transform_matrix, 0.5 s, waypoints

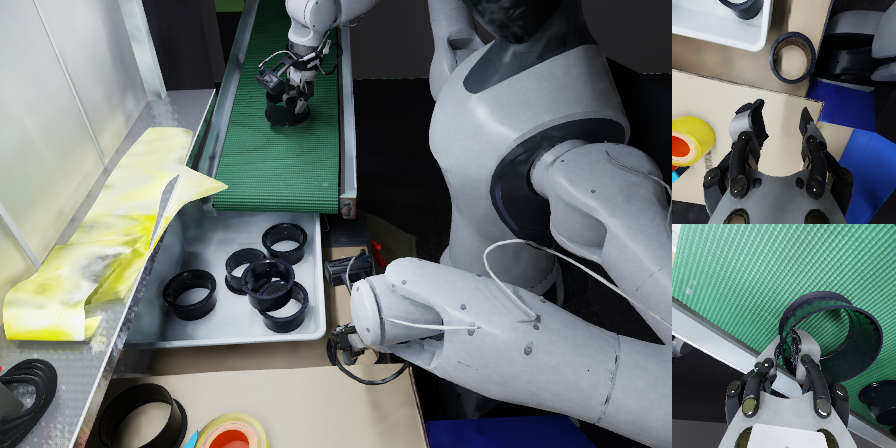R 366 -388 346, 19 -1 -98, 53 -84 11, 12. L 303 245 228, 6 -42 -90, -99 -13 0, 43. Camera 402 628 818, -10 -75 -65, -99 14 0
right matrix: 0.826 0.531 0.188 0.366 0.543 -0.840 -0.014 -0.388 0.150 0.114 -0.982 0.346; gripper: 0.012
left matrix: 0.121 -0.991 0.059 0.303 -0.896 -0.134 -0.423 0.245 0.427 -0.002 -0.904 0.228; gripper: 0.043

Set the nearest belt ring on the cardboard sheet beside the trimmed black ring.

right matrix: 0.783 0.593 0.187 0.351 0.601 -0.799 0.016 -0.322 0.159 0.100 -0.982 0.347; gripper: 0.000
left gripper: 0.044
